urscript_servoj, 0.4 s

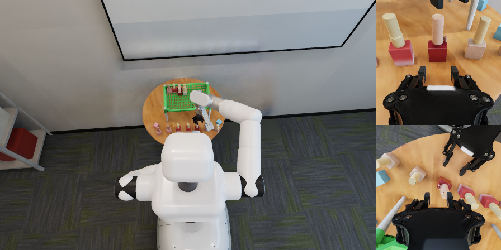R joints 95 8 -119 -58 -28 -58 39, 498 -70 109, 0 0 -100, -38 92 0, 28. L joints -23 9 76 -76 -44 -2 58, 441 -50 22, 89 -11 -44, -12 -99 1, 37. Camera -194 -13 1340, 48 1 -88, -1 -100 -2
servoj([1.6517, 0.1422, -2.0785, -1.0044, -0.4943, -1.0051, 0.6833]) # right
rq_move(154) # right
servoj([-0.3941, 0.1636, 1.3310, -1.3281, -0.7696, -0.0315, 1.0068]) # left
rq_move(121) # left

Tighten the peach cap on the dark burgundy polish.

servoj([1.6262, 0.1089, -2.0305, -0.9734, -0.7664, -1.1173, 0.4883]) # right
rq_move(150) # right
servoj([-0.3940, 0.1647, 1.3307, -1.3289, -0.7699, -0.0311, 1.0068]) # left
rq_move(123) # left
